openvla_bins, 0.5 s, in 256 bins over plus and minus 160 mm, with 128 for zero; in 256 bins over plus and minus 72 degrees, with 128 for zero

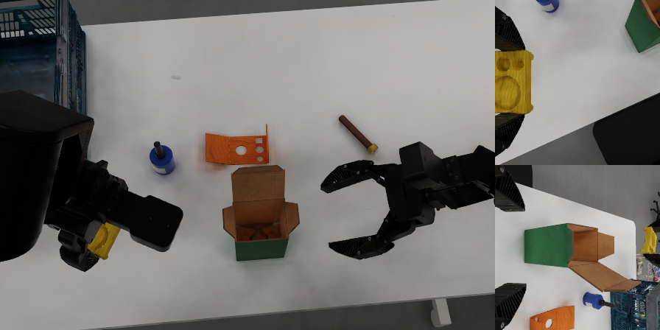R 125 81 844, -82 29 50, -8 -92 40, 84. L -206 93 777, -5 37 93, -37 86 -36, 73. Camera 905, 0 -39 -92

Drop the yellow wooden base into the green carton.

128 128 128 128 128 128 210 209 110 72 128 152 187 150
